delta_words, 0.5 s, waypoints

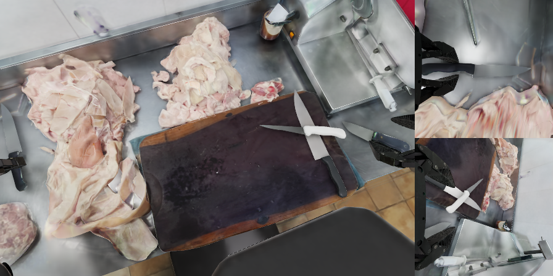R 441 633 240, -53 60 60, 76 2 65, 95. L -598 778 171, -12 95 28, 91 0 42, 31. Camera 807, 0 95 32, 100 0 0

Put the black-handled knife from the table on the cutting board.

L right 18 up 140 near 33 tipaway 4 cw 8 tipleft 2 close 31
